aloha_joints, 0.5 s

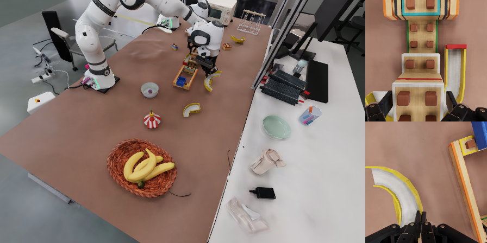R joints 47 44 -26 -84 24 124 116, 640 -190 103, 0 0 -100, -98 20 0, 3. L joints -71 38 25 -99 -19 131 49, 460 39 86, 0 0 -100, -99 -10 0, 81. Camera 851 -1151 851, -20 55 -81, 90 43 7
[-1.234, 0.655, 0.444, -1.720, -0.338, 2.291, 0.853, 0.91, 0.816, 0.764, -0.456, -1.474, 0.414, 2.166, 2.027, 0.04]

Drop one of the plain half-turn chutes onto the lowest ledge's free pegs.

[-1.259, 0.565, 0.479, -1.729, -0.298, 2.213, 0.830, 0.91, 0.852, 0.663, -0.442, -1.543, 0.358, 2.147, 1.909, 0.00]
